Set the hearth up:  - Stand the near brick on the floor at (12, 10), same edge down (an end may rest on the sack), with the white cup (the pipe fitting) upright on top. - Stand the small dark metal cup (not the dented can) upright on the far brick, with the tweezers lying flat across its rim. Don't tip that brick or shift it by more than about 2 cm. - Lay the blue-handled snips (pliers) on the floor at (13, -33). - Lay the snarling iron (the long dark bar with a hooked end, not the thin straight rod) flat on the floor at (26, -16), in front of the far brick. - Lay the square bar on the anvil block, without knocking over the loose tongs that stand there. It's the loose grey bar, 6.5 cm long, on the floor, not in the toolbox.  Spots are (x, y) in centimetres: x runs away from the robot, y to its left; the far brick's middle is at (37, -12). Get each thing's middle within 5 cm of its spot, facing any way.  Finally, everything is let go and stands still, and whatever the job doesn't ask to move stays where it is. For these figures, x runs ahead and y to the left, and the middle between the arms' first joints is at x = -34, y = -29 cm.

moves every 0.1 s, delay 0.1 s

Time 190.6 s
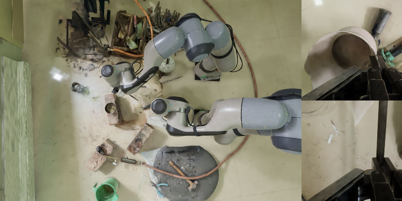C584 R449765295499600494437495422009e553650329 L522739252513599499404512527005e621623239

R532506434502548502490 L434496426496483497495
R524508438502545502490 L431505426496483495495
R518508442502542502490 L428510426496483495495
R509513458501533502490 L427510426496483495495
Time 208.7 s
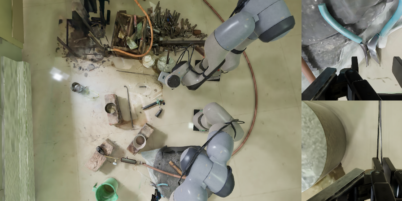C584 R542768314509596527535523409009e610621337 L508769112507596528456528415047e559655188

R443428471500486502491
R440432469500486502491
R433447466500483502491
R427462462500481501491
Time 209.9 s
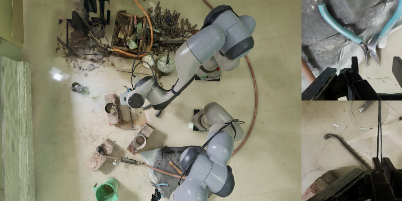C584 R478740282490596524576523439009e580631323 L508769112507596528456528415047e559655188

R407496456503480503491
R408496457503480503491
R416497461503482503491
R424498465503484503491
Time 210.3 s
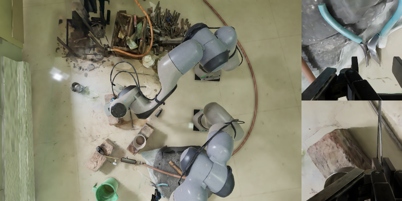C584 R453740270483596522587525457009e563644315 L508769112507596528456528415047e559655188

R441505474502489502491
R456510482502493502491
R471515490502496502491
R481517496502498502491
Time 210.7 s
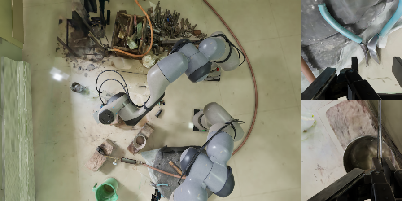C584 R435744261480596520592526470009e551662309 L508769112507596528456528415047e559655188

R488515500502499502491
R491512502501499503491
R491503502501499503491
R492499502501500503491
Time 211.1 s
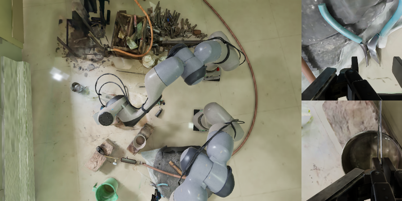C584 R433751260480596521592525471009e548668307 L508769112507596528456528415047e559655188

R492499503501500503491
R492499503501500503491
R492499503501500503491
R492499503501500503491
R493499502
R495499501
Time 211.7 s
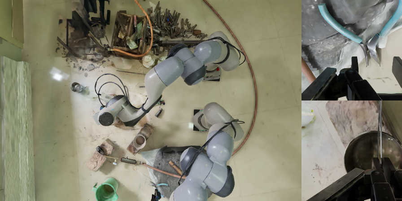C584 R432751260479595522592527472009e548668307 L508769112507596528456528415047e559655188

R497499501
R498499500
hold
hold
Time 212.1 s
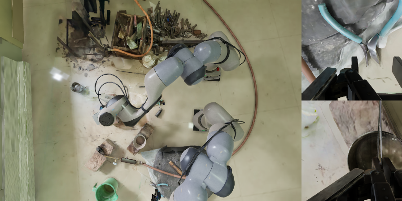C584 R431751261477595522592528472009e548669307 L508769112507596528456528415047e559655188

hold
hold
hold
hold
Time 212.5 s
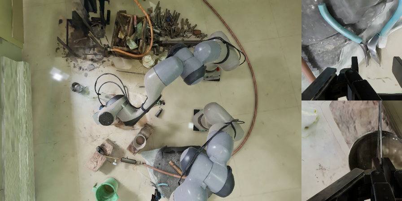C584 R431751261478595521592528471009e548669307 L508769112507596528456528415047e559655188

R501499500500500500523
R501499500500500500523
R501499500500500500523
R501499500500500500512
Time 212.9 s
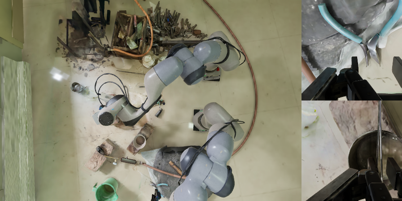C584 R431751260478595521592528471025e548669307 L508769112507596528456528415047e559655188

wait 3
R503487498
R506474495
R515466498499503500500
R525461504499507499500
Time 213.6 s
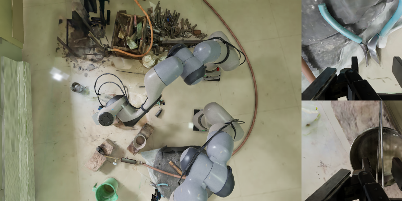C584 R430749259477595520591529471032e548668307 L508769112507596528456528415047e559655188

R544475524496519498500
R561492542493529497500
R577509559490537496500
R586518570487541496500
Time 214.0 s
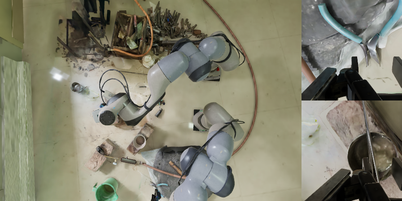C584 R437742262479596520583529453032e553659310 L508769112507596528456528415047e559655188

R592520577486543497500
R595519578486544497500
R597518577486544497500
R596516574485545498500
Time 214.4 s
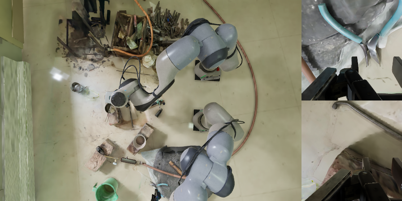C584 R453749278486598516560521423032e562643319 L508769112507596528456528415047e559655188

R590519568485545499495
R584522563485545499495
R570529551488536499495
R556535541490528500500
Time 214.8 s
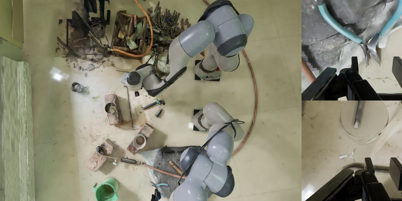C584 R476756297492599507521509403027e577631328 L508769112507596528456528415047e559655188

R539543527493517500500
R526549518496510500500
R515543511497506499500
R507537506498505499500
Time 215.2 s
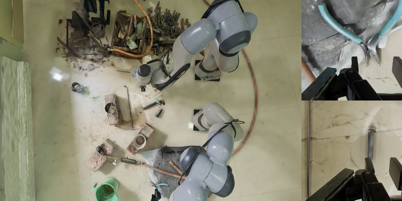C584 R489768306492600502500502400026e580629331 L508769112507596528456528415047e559655188

R502524505498504499500
R501513505499503499500
R500505505499503500500
R499500505499503500500
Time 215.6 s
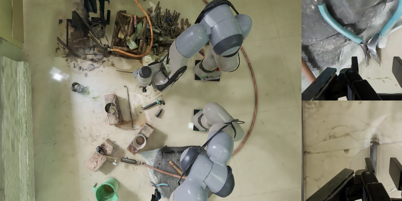C584 R491777306493600501499501400026e575632330 L508769112507596528456528415047e559655188

R499499505499503500500
R500499505499503500500
R500499504
R501499502
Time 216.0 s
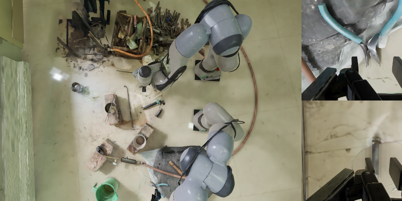C584 R490777307493600501497501400026e574632330 L508769112507596528456528415047e559655188

hold
R502499499
R502499499
R502499499
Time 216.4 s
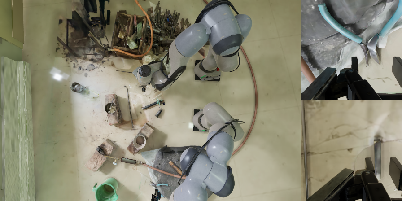C584 R490777308493600501495500400026e574632330 L508769112507596528456528415047e559655188

R502499500
R502499500
R502499501
R502499501
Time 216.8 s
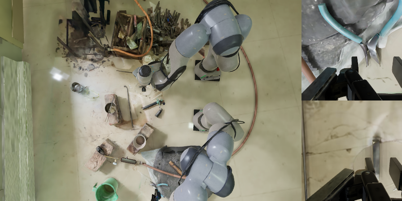C584 R490777307493600501496500400026e574632330 L508769112507596528456528415047e559655188

R502499501
R502499501
hold
hold
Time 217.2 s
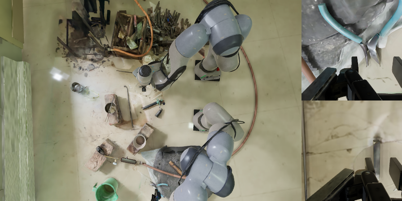C584 R490778307493600501496500400026e574632330 L508769112507596528456528415047e559655188

hold
hold
hold
hold
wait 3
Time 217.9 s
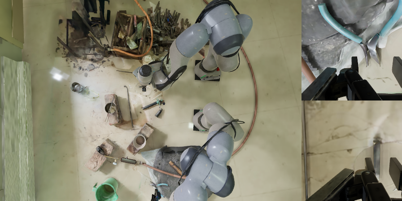C584 R490777308493600501496500400026e575632330 L508769112507596528456528415047e559655188

hold
R499508500500497500500 L499509504496500502500
R498515500500494500500 L499518507493501504500
R497523500500495500500 L499525510493501504500
R496528500500497500500 L501525514496501503500
R495527499 L502516513
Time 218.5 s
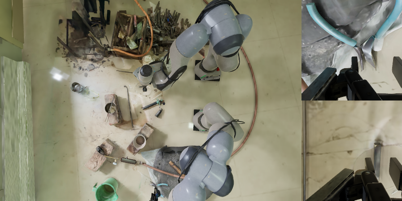C584 R491778308493600500501500400026e574632330 L507775112505597523455523414047e558655189

R494525499 L502511509
R493522500 L501509506
R492518500 L500509505
R491516500 L499510505
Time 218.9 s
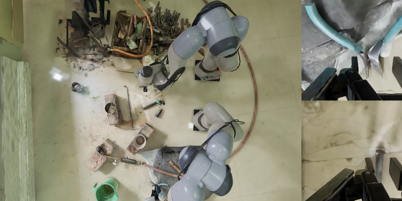C584 R492783308493600500501500400026e572634329 L508779114505597523455522413047e558655189

R491514499 L498508504
R491512499 L498509504
R491512499 L498510503
R491511499 L497511503
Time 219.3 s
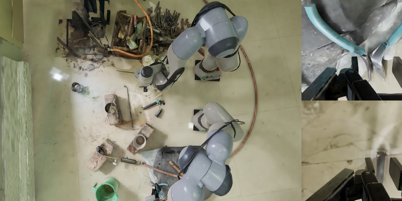C584 R492784308493600500501500400026e571634329 L509781115505597523455522413047e558655189

R491511499 L497510503
R491510499 L497507502
R492508499 L497504501
R495505500 L497502501
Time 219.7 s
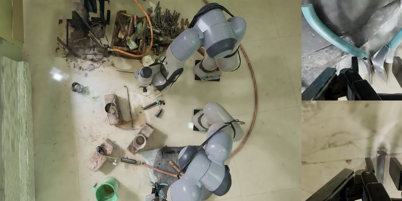C584 R491786307493600500501500400026e569636328 L509784116505597523455522413047e557656189

R497501501 L497502501
R500498502 L498501501
R501496502 L499501502
R502496502
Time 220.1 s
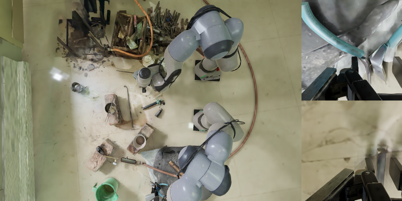C584 R489788307493600500501500400026e567637328 L508785116504598522454521414047e557656189

R502496501
R502496500
R502496500
R503496500
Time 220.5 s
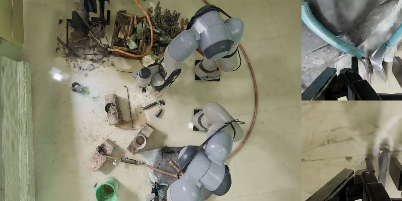C584 R489788308493600500502501400026e567637328 L508785116504598521454521414047e557656189

R503496500
R503497500
R503498500
R504499500
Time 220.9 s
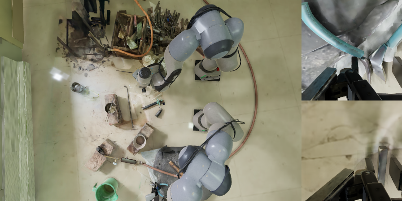C584 R489787308493600500502500400026e567637328 L508785116504598521454520413047e557656189

R504500500
R504500501
R503500500
hold
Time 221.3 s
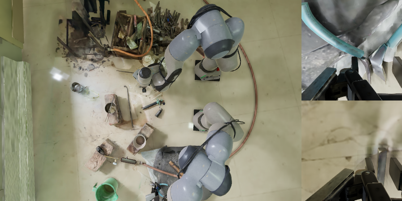C584 R489787308493600500502500400026e567637328 L508785116503598521454520413047e557656189

hold
hold
hold
R500499500500500499473 L500499502500500500460
R500499500500500499473 L500499501500500500460
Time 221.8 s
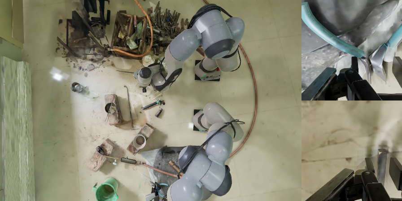C584 R490787308493600500502500400026e568637328 L508785116503598521454520413047e557656189

R499499500500500499474 L501499502500500499460
R499499500500500500490 L503501500500500499471
R499499500500500500491 L503501497500500499472
R498500500500500500491 L503501497500500499472
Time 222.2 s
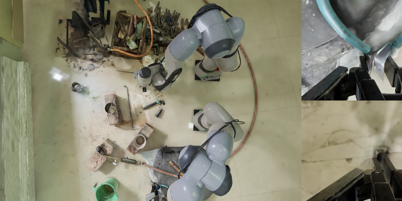C584 R490787308493600500502500400009e568636328 L508784117503598522454521414028e557655189

R499491500 L503492495500500499472
R500482500 L502483493
R501471500 L502472490
R502463499 L501461486
R502466499 L499460484
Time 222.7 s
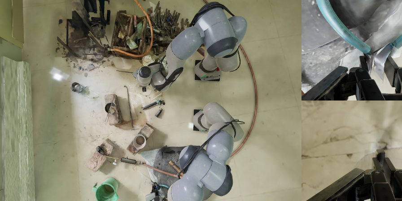C584 R490784308494600501502501400009e570635329 L508783118503597523454522414028e558655190

R504473500 L499464484
R505485500 L499474486497500499490
R505495500 L500484487497500498490
R504501500 L501490488497500498490
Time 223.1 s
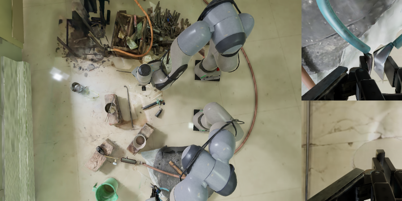C584 R489774308493600501502501400009e577631331 L508775116502597524454522414028e560652191

R503503499 L501492489497500498490
R502503499 L501492489497500498490
R501502499 L501492489497500498490
R500502498 L501492489497500498490
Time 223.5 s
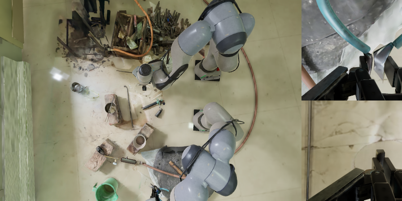C584 R490774308493600501502501400009e577630331 L508774116502597524454522414028e560652191

R499501498 L500494492
R499501498 L500496496
R499501499
hold
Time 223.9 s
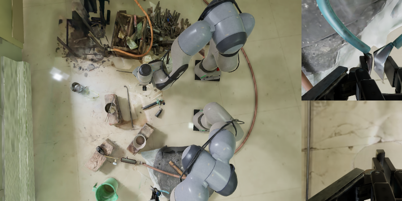C584 R491774308494600501501501400009e577630331 L508772113503598521454520413028e560652191

hold
hold
R501494501500505500491 L501490507500502500490
R503487503501511501491 L503478514499504500490
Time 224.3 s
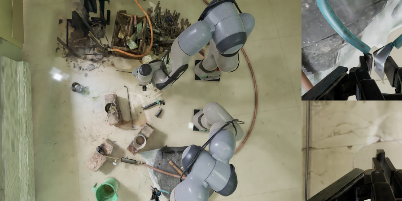C584 R491774308493600500501500400009e577630331 L508772113503598521455520413028e560652191

R506475506502522502491 L505457526499508502490
R511463509503531502491 L508440538498511503490
R518455513505537502491 L511430556498514504490
R524451515506541502491 L514427570498517505490
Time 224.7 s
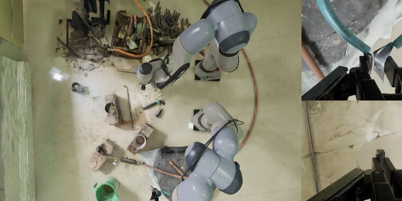C584 R491769309492600501480500402009e581629332 L508761118505598519449519416028e564645197

R530454519506543503491 L514438586499520506490
R533459522506544503491 L513450596500523507490
R536468527507545503491 L511468603500525507490
R538474529507545503491 L509481606500526507490
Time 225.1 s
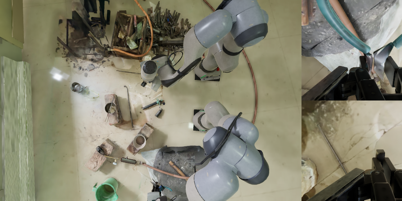C584 R498758312493599508441502419009e593624335 L510742139505598518435517426028e578630212

R541481532507545504491 L506490605500525507490
R543486534507545504491 L504493602499525507490
R545490538507545504491 L504493600499525508490
R545491540507545504491 L503492598498525508490
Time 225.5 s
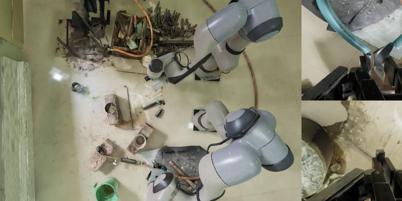C584 R509754319497599515411505454009e604622338 L512738171506598519419516444028e593623225

R545491541508545505491 L503490596498525508490
R544491540508544505491 L503490596498525509490
R538492535508540505491 L503489595498524509490
R532494530507535505491 L502489595499524509490
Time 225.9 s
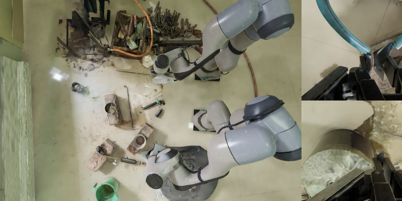C584 R523754328504598519400505497009e614621340 L513735200508598517407513465028e607621234

R523500524506525504491 L500490587501521509490
R516506519505517503491 L499491579502518509490
R509512514504510502491 L498494558502513508490
R503518510504506502491 L497496542502510507490
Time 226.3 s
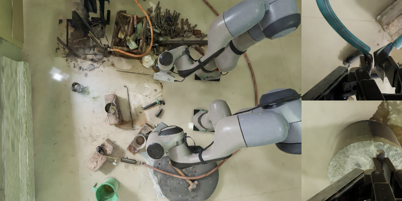C584 R531756333508598520402503522009e619621341 L514733225507599514402509485028e618622239

R499519507504503503491 L496497525502505506490e513503499
R496521506504502502491 L495498514503503505490e509502498
R494516505504502501491 L495499509503501505490
R493511505504502501491 L495499505503500505490
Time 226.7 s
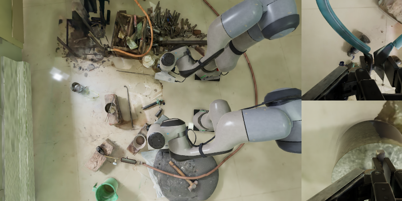C584 R533761334507598520403502524009e618621340 L515732232507599513401508492028e621623239

R492506505504502501491 L495499505503500505490
R491503506504502501491 L495498505503500505490
R491501506504501501491 L497498506503500504490
R491501506504501502491 L499498504502501503490
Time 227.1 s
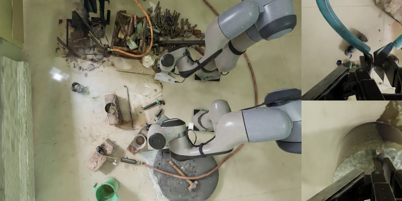C584 R533763334507598521403502524009e616621340 L514732233505599514401506491028e621623239

R492501504503501501491 L500498502
R493501502
R495500501
R497500500
